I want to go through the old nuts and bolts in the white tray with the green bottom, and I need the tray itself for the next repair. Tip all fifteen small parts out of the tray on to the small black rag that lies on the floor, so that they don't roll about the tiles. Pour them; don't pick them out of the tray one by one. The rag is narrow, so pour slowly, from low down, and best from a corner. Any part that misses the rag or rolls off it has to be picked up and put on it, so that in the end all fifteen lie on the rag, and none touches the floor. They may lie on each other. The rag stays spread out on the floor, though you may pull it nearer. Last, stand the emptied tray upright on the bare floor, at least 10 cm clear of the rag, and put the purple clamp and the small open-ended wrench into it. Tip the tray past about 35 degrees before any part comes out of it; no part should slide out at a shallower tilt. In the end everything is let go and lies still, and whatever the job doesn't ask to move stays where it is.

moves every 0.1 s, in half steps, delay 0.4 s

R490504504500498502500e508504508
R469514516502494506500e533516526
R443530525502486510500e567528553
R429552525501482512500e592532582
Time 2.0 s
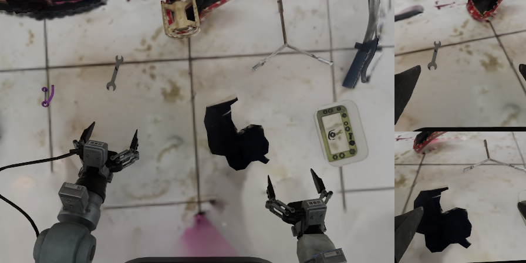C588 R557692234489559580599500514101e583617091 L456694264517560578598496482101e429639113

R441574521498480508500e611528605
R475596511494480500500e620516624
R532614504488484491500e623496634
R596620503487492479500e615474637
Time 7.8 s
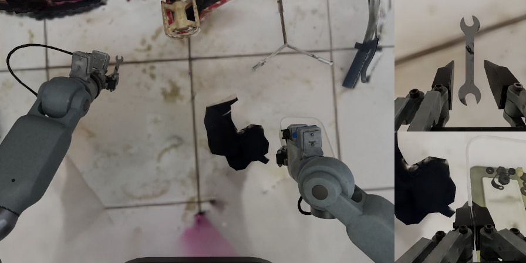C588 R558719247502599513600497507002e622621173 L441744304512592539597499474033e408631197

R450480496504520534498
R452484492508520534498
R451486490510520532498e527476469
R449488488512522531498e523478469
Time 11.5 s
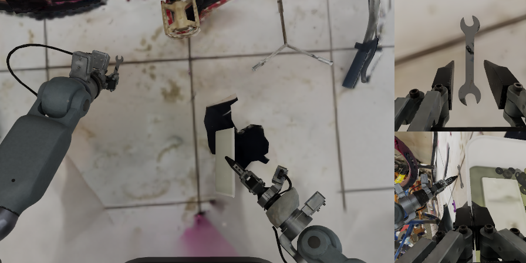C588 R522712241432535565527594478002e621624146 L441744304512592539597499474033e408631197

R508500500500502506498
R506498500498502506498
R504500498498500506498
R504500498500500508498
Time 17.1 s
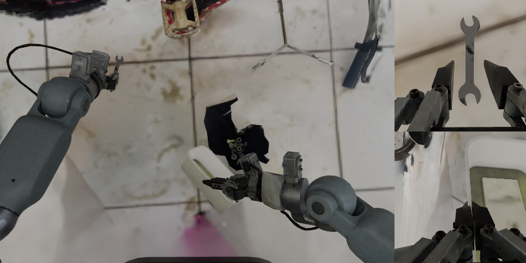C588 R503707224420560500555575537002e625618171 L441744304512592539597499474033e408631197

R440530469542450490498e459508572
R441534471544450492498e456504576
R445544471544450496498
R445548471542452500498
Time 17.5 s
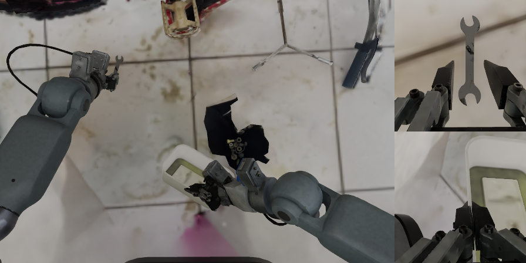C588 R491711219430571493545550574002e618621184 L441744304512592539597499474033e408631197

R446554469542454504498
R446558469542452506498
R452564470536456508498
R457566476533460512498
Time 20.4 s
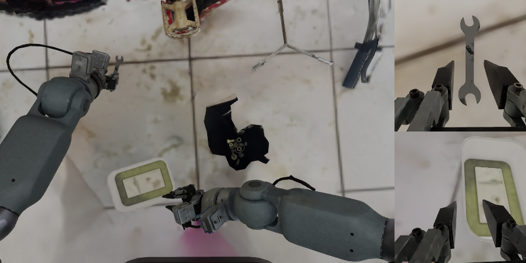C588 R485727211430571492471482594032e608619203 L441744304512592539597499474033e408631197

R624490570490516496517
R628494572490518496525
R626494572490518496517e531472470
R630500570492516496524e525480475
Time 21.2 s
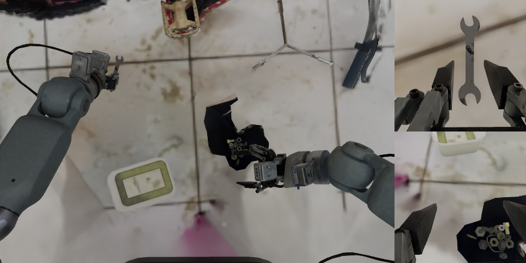C588 R533720235430571495490497599081e627601194 L441744304512592539597499474033e408631197

R521500513
hold
hold
hold
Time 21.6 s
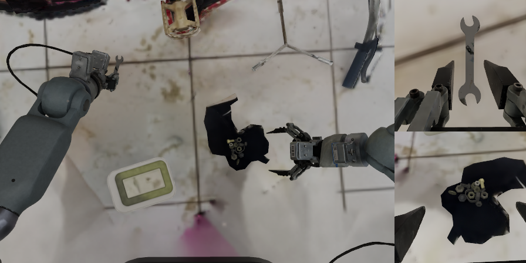C588 R551720244431572497497501600100e629599193 L441744304512592539597499474033e408631197

L502504502500502502500
L504506502500504502500
L506510502
L504514502
L502514500e499490514
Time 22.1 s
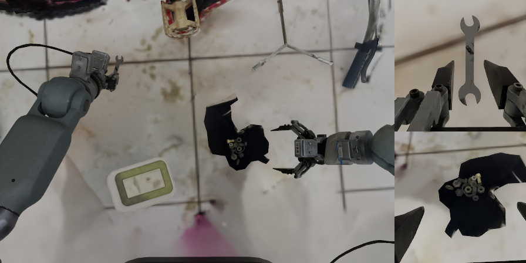C588 R551720244431572497497501600100e629599193 L441744304511592539596499474033e408631197

L500512500e497486516
L494510502
L494510500
L500510500
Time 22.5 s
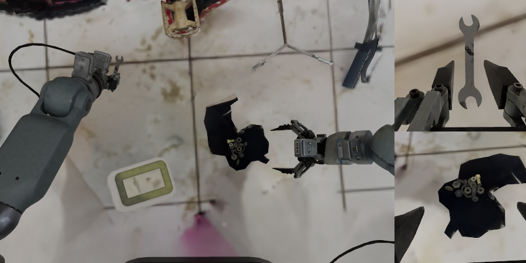C588 R551720244431572497497501600100e629599193 L443747304512592538596499473033e409631199

L504510500
L502508500
L502508500e497490512
L500500500
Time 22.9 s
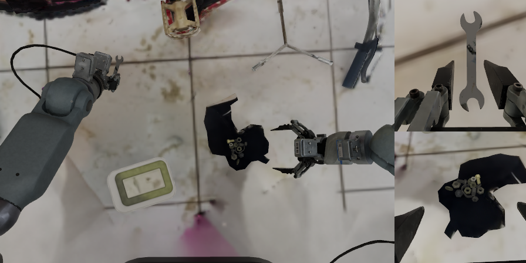C588 R551720244431572497497501600100e629599193 L442748305511592538596500472033e409629201

L500500500500500500500
hold
hold
L502502500500500500467
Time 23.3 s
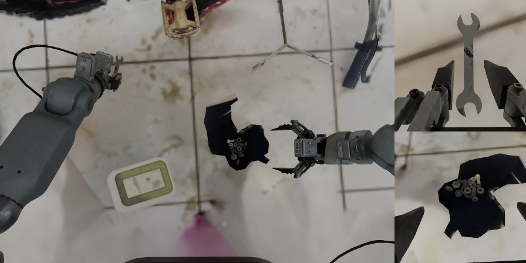C588 R551720244431572497497501600100e629599193 L442749305512591539596499472033e410629202

L502502500500500500467
L502500500500500500479
L500500500500500500491
L500500500500500500491
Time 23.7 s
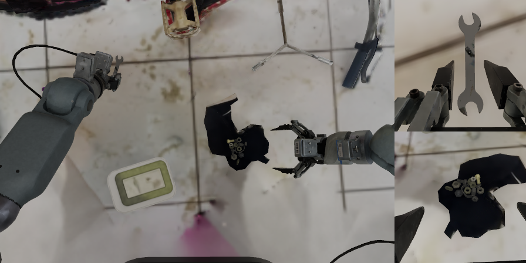C588 R551720244431572497497501600100e629599193 L442749305512591539596499473022e409628202

L500500500500500500491
L500484500
L500468498
L502434502
L504410502
L510436508
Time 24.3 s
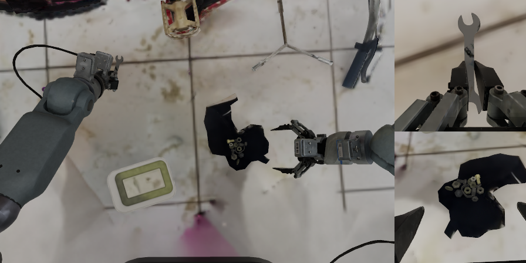C588 R551720244431572497497501600100e629599193 L442748305512591539596499473010e408628201

L512476505
L506498500
hold
hold
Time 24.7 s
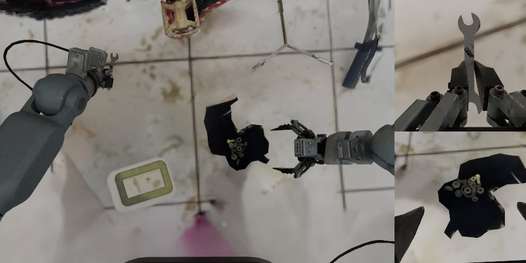C588 R551720244431572497497501600100e629599193 L442736305512591539596499473010e402625199

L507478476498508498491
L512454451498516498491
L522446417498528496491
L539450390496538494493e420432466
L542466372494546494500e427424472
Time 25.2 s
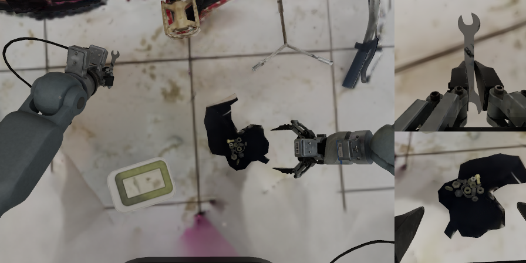C588 R551720244431572497497501600100e629599193 L443734304513592538596498471010e398623197

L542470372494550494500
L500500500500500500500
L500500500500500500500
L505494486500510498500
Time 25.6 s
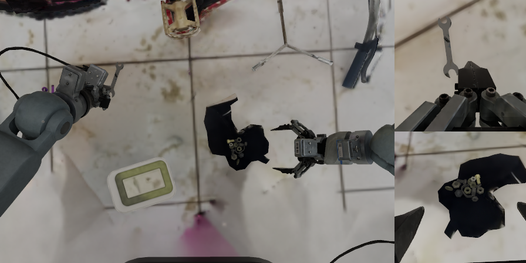C588 R551720244431572497497501600100e629599193 L448725284524592531586495449000e387615191

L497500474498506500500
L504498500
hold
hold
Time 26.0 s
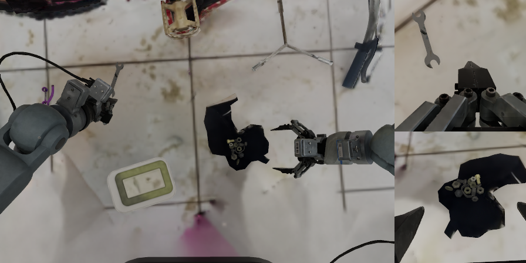C588 R551720244431572497497501600100e629599193 L449724277527592527581493442000e383610190

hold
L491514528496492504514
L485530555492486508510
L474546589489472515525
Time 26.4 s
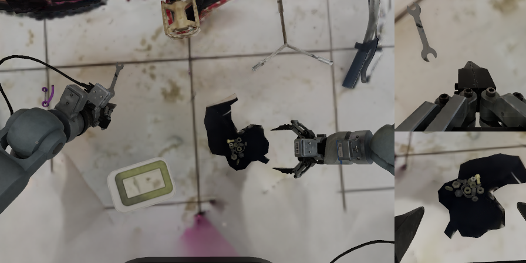C588 R551720244431572497497501600100e629599193 L450724277528592528581493442000e384610191

L461560604483462519518e588492630
L460570590485470519517e598496617
L452574578491478518508
L462550536495484512500
L476518509498494506500
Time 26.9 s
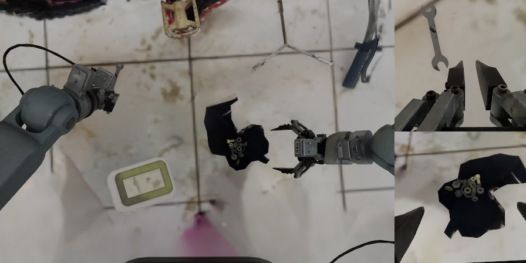C588 R551720244431572497497501600100e629599193 L449733290518596522591493458024e394614202

L484502501
L494500500
L496500500
L496500500
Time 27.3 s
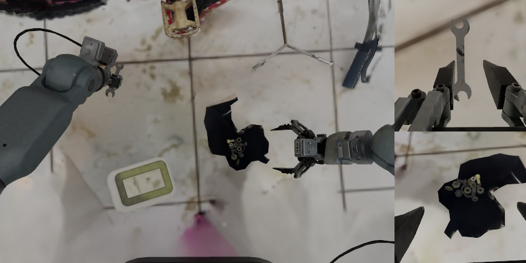C588 R551720244431572497497501600100e629599193 L443743300507598520595499468031e408615215

L496500500
L496500500
hold
hold
hold
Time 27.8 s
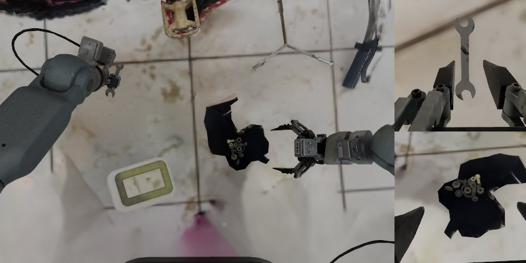C588 R551720244431572497497501600100e629599193 L443743300507598520595499467031e408615215

hold
L498506500
L498512498
L498514498498498500500
L502516496e511490515
L500518496e511486519
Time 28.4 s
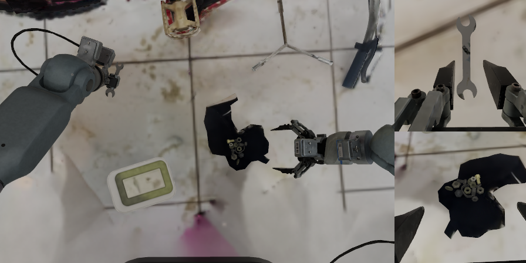C588 R551720244431572497497501600100e629599193 L442743300507598520595500467031e408615215

L496516500
L500512500
L504510500
L504512498
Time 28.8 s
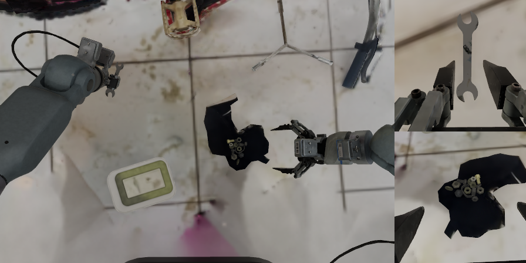C588 R551720244431572497497501600100e629599193 L442746299507598519595499468031e410615217

L502514496e511490513
L502514496e511488515
L498508500
L502506502
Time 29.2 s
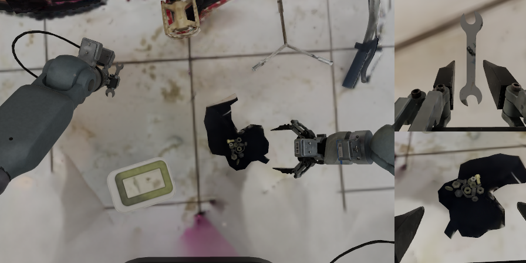C588 R551720244431572497497501600100e629599193 L441748300507598519595499468031e411614219

L504508500
L504510498
L500500500
L500500500
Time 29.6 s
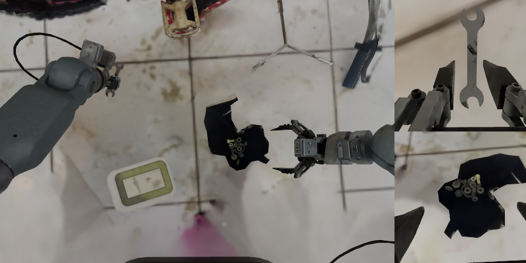C588 R551720244431572497497501600100e629599193 L441750300507598519595500468031e413613220

L502504498
L504504498
L504502498500500500469
L504502498500500500469
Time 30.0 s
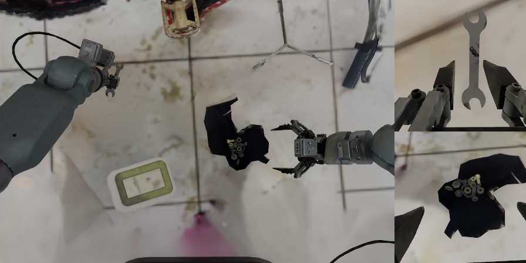C588 R551720244431572497497501600100e629599193 L440749300507598519595500468031e413613220

L504502498500500500480
L504502498500500500491
L502502498500500500491
L502502498500500500491
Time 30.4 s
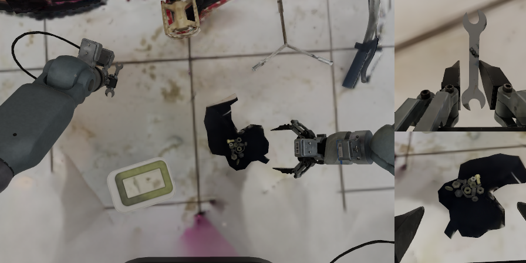C588 R551720244431572497497501600100e629599193 L440749300507598519595500468010e413613220

L502486498
L502470498
L500434502
L502406510
L509432512e466452506
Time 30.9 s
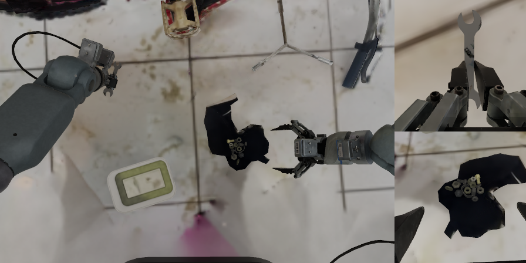C588 R551720244431572497497501600100e629599193 L441749299506598519595500468010e411612220

L514472507e492474510
hold
hold
L498496504
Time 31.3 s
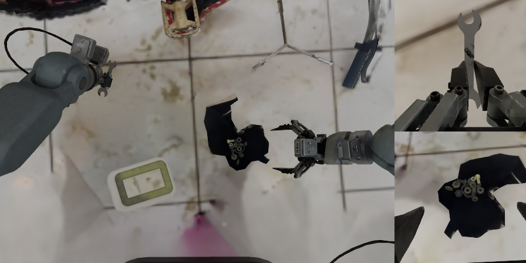C588 R551720244431572497497501600100e629599193 L440736300507598519595499469010e405606219

L498496504
L498498504
L498498504
hold
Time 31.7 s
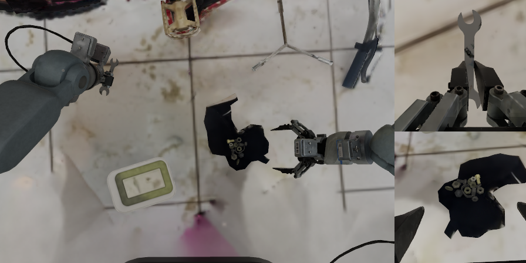C588 R551720244431572497497501600100e629599193 L441736299507598519595500468010e404604220

hold
hold
hold
hold
hold
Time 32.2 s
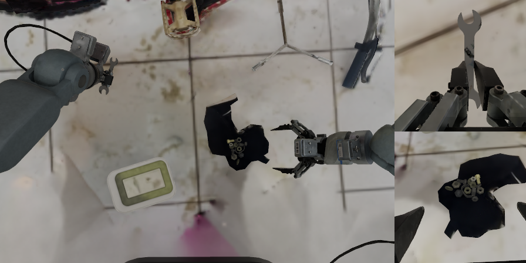C588 R551720244431572497497501600100e629599193 L441736300507598519595500468010e403603219

L507478478498508498491
L514456455498516498491
L524448421498526496491
L539452394496536494491e441434477
L546464374492544492491e451434482
L544470374492548492491
L542482370492548492491
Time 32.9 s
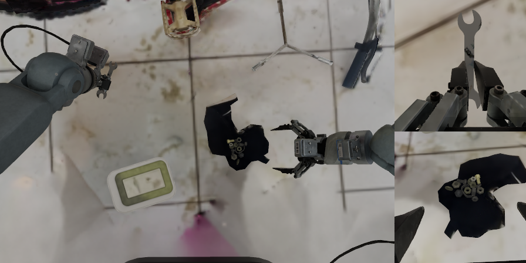C588 R551720244431572497497501600100e629599193 L442729293509598518591499460010e397598217

L542486368492550492491
L544494370492548492491e486464497
L542498370494546492491e494470502
L538508370494544494491
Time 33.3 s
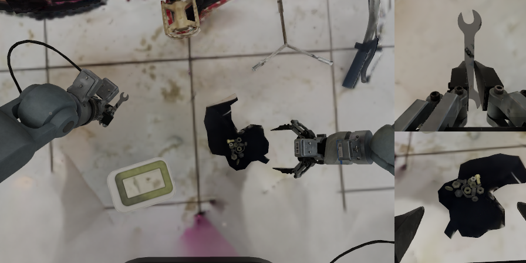C588 R551720244431572497497501600100e629599193 L450723268518598508573492433010e388588213

L538514368492542494491
L536528372494534494491
L538538374494526494491
L529562392494512498491
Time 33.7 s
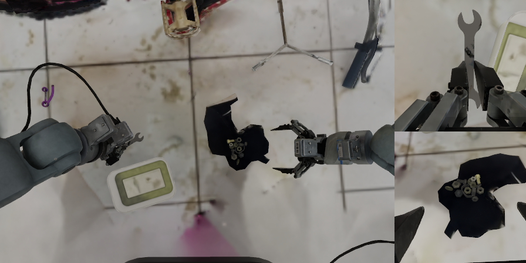C588 R551720244431572497497501600100e629599193 L458723242523597497546486413010e386583212

L524580421
L510576457
L499564484
L496548502
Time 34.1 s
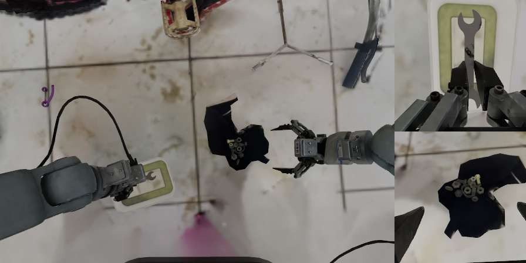C588 R551720244431572497497501600100e629599193 L465731219525596490529482406010e388588212

L496538500
L500520500502500500515
L500508500500500500515
L502502500500500498513e504498508
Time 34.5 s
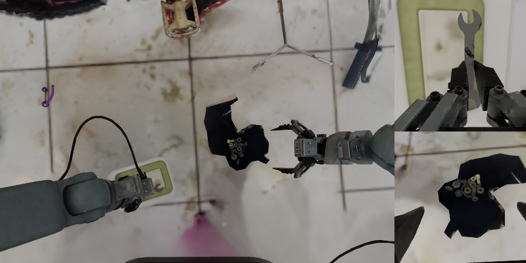C588 R551720244431572497497501600100e629599193 L467744214525596489529481406010e392596214

hold
hold
hold
hold
